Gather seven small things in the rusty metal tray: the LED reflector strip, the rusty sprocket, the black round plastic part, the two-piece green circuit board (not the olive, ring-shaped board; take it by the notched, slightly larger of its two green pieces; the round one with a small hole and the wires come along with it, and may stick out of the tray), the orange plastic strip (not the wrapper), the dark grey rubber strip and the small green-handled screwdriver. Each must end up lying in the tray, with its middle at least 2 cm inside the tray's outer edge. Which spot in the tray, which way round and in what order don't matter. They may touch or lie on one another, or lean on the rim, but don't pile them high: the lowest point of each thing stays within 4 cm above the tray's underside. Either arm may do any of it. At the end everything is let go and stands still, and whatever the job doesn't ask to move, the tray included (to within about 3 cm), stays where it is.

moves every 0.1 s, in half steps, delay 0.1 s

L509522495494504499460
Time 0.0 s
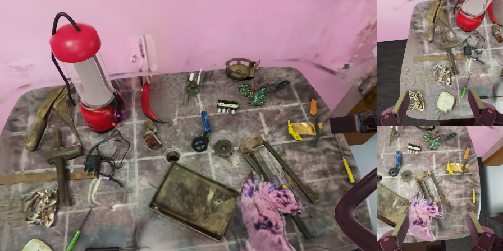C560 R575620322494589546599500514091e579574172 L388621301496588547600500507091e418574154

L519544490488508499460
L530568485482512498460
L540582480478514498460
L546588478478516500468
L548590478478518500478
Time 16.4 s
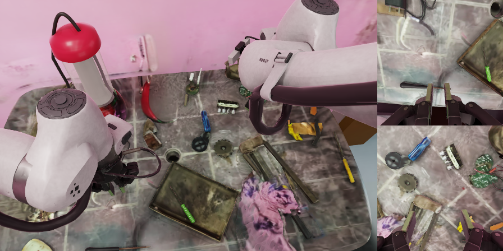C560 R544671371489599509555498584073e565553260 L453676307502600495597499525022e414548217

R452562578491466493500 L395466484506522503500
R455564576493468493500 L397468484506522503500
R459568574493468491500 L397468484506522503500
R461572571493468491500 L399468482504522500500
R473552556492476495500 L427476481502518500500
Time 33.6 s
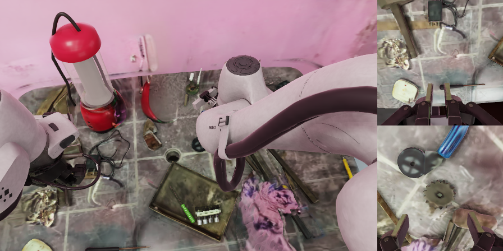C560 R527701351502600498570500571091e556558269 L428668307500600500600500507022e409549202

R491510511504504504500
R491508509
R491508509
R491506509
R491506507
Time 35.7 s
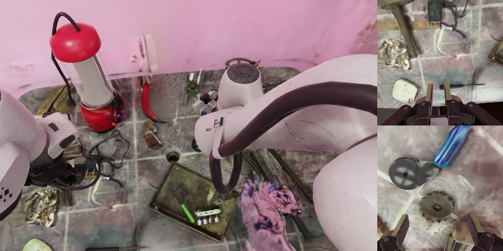C560 R526708354499600502572499570091e553562273 L428668307500600500600500507022e409549202

R494532501
R494526503
R494522503
R494516503
R494514501
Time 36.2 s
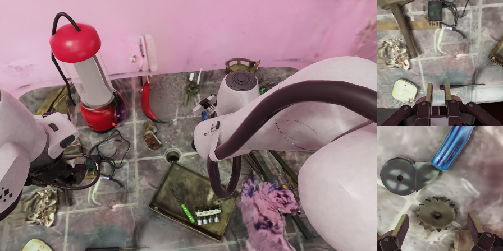C560 R526713354500600502571499570091e551564276 L428668307500600500600500507022e409549202

R496512496498500500500
R499510490
R499508490496500500500
R499504492
R499502492
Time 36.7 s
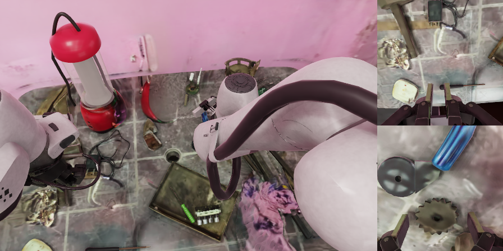C560 R527715353500600501571499570091e551565278 L428668307500600500600500507022e409549202

R499502494
R499502494
R499502494
R499502494
R501500494
R502500496
R504498498
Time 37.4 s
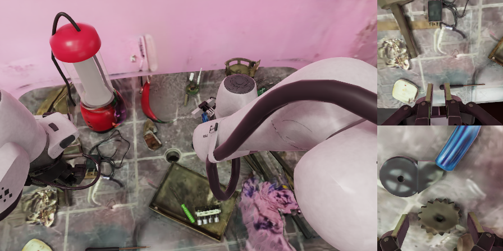C560 R526715353500600500571500570091e551565278 L428668307500600500600500507022e409549202

hold
hold
hold
hold
hold
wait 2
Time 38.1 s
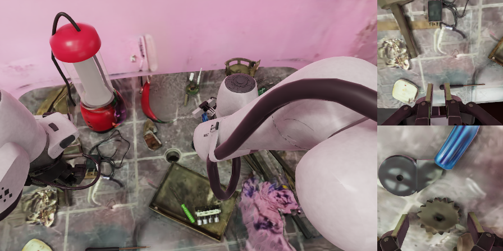C560 R526715353500600500571500570091e551565278 L428668307500600500600500507022e409549202

hold
hold
R500500498500500500460
R500500498500502500460
R500500498500502500460
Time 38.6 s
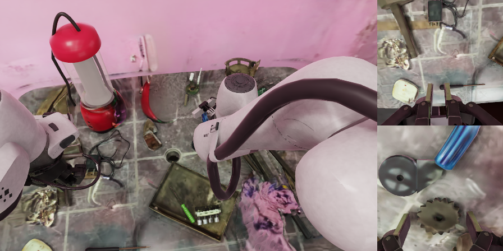C560 R526715353500600500571500570083e551565278 L428668307500600500600500507022e409549202

R500500498500502500460
R500500498500500500460
R500504498500500500460
R498480498500500500460
R498458498500500500460
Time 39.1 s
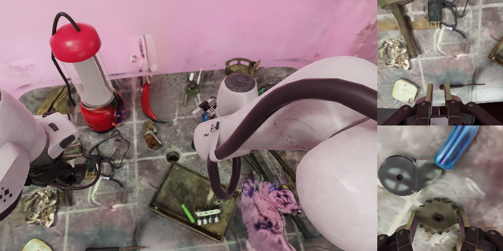C560 R526715353500600500571500570066e551565278 L428668307500600500600500507022e409549202

R494430495500506500490
R491408493500510500490
R480400482502522500490
R470400473502532500490
R456418456502538500490
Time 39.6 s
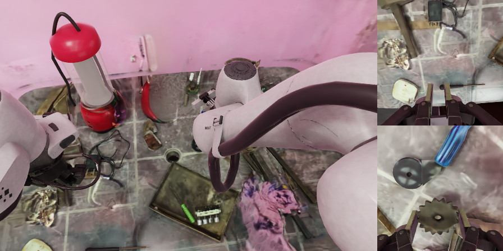C560 R525704353500600499576501565066e554561272 L428668307500600500600500507022e409549202

R447436441502540500490
R442458432500542500490
R439474428500542500490
R436486430500542498490
R436492430500542498490
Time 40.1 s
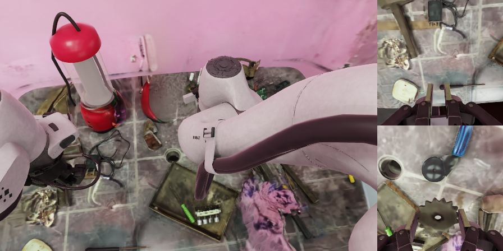C560 R513694344500600499590501543066e555556262 L428668307500600500600500507022e409549202

R430496437504542502490
R423496445506544505490
R420504452507544507490
R420514456509544509490
R433538462509540507490
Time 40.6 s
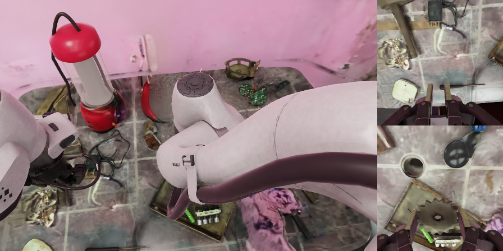C560 R499694333499600500599501516066e552555259 L428668307500600500600500507022e409549202

R445560467507538507490
R466578479504526504490
R479582490502514502490
R488572499502506502490
R492560501
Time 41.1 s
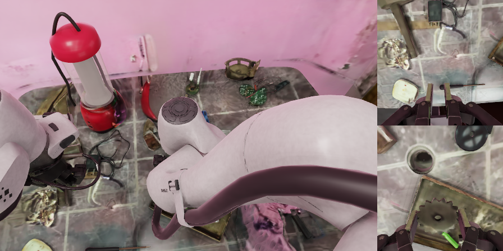C560 R492703327498600502600502499066e547558261 L428668307500600500600500507022e409549202

R490548503502504502490
R488534503
R488528503
R486526503
R485522505
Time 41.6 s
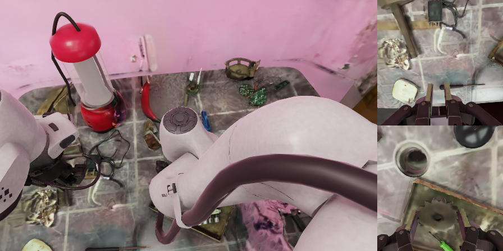C560 R493710326499600502600501498066e543560264 L428668307500600500600500507022e409549202

R488520503500502502490
R488520503
R490518499498502502490
R494516495498502500490
R495514493496502500490
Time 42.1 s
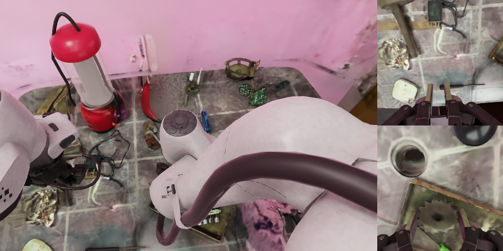C560 R494712326500600501600500498066e542561265 L428668307500600500600500507022e409549202

R494512495
R492510497
R492508499
R492508499
R492506499
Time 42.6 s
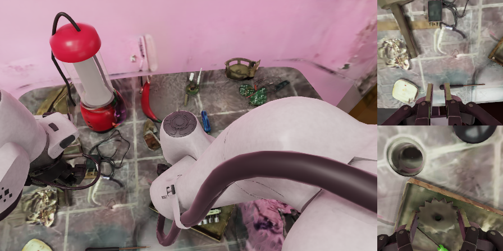C560 R494713325500600501600500497066e542562266 L428668307500600500600500507022e409549202

R492504499
R494502499
hold
hold
hold
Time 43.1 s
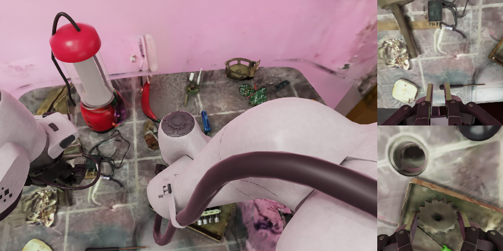C560 R493714325500600500600500496066e541562266 L428668307500600500600500507022e409549202

R504500502
R504500502
R504500502
R504500502
hold
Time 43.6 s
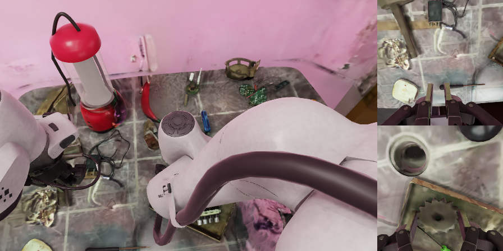C560 R493714325500600500600500497066e541562266 L428668307500600500600500507022e409549202

hold
hold
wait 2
R500498498500500500514
R500498498500500500511
R500496498500500500511
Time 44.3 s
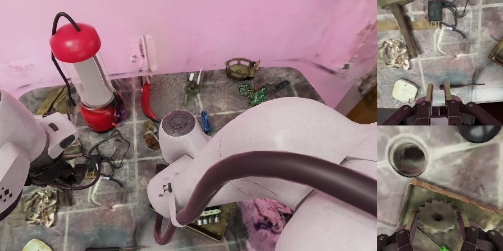C560 R493714325500600500600500497069e541562266 L428668307500600500600500507022e409549202

R500494498
R500472500
R500452500
R504426504
R505408507502504500500
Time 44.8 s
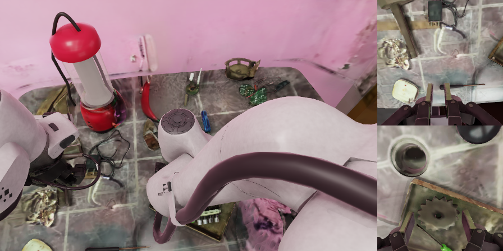C560 R493712326500600499600500497077e542562265 L428668307500600500600500507022e409549202

R514404517502510500500
R521406528502514500500
R530424543502518498505
R535440556502522498505
R538462568500524498505
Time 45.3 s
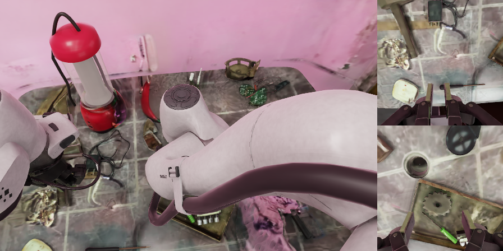C560 R494698330499600499600501493077e548557260 L428668307500600500600500507022e409549202

R541480576500524498500
R543494580500524498500
R538506582500524498500
R524512561500518498500
R519520556498518498500
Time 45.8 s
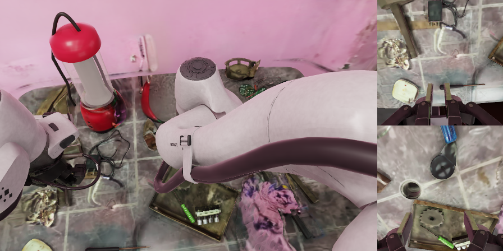C560 R501692343499600500598501482082e550557262 L428668307500600500600500507022e409549202

R515524550498516498500
R515524550498518498500
R514520542500514498500
R511522535500512498500
R508522527500512500500
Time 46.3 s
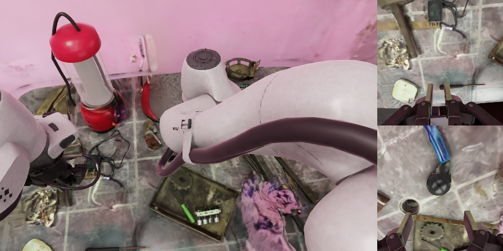C560 R505695351500600500597500475082e548560267 L428668307500600500600500507022e409549202

R506524525500512500500
R508524523500510500500
R508524525500510500500
R506522525502510500500
R506522525502508500500
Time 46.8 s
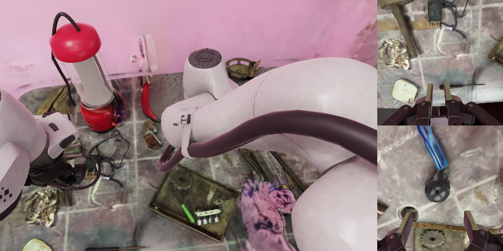C560 R506698354500600499596500472082e547562270 L428668307500600500600500507022e409549202

R504520522502508500500
R502516520502508500500
R502512518502506500500
R500508516504506500500
R501506514504506500500
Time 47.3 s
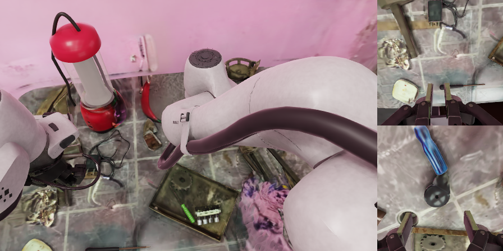C560 R507700355500600499596499471082e546563271 L428668307500600500600500507022e409549202

R501506512504506500500
R501506512504506500500
R501506510
R501506508
R500504504
hold
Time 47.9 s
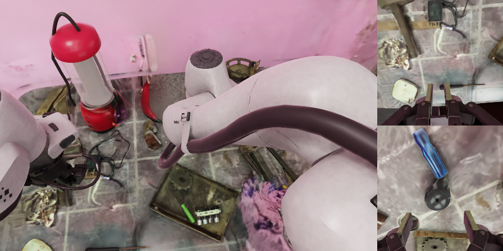C560 R507701357500600500595500468082e546564272 L428668307500600500600500507022e409549202

hold
hold
hold
hold
hold
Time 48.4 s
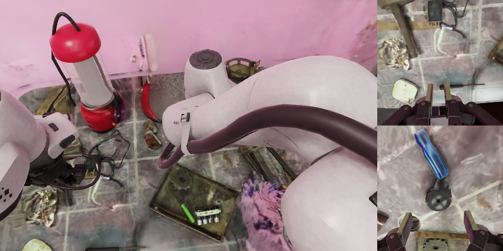C560 R507701357500600500595500468082e546564273 L428668307500600500600500507022e409549202

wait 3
R500512502500502502500
R497526506502504502500
R497542508502506502500
R495554508502506502500
R493548505
